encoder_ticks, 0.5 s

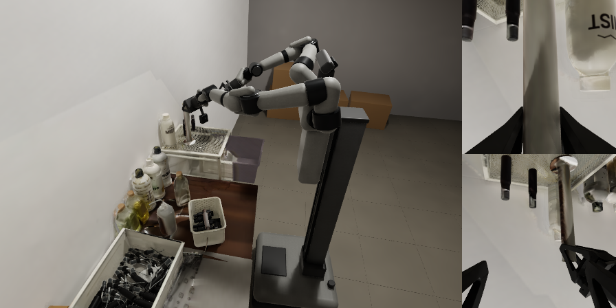R joints -42 104 -43 -130 -90 -14 -2, 462 -305 386, 78 22 -58, -26 97 1, 89. L joints -77 -6 -70 -55 -88 -22 -23, 615 -192 363, 71 -41 -57, 50 87 1, 30. Camera 194 1086 982, 12 -82 -56, -99 -14 0
1568,3228,1554,573,1029,1884,2025,89,1174,1979,1248,1423,1044,1794,1786,30

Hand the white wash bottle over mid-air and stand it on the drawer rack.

1568,3228,1554,573,1029,1884,2025,90,1174,1979,1248,1423,1044,1794,1786,62
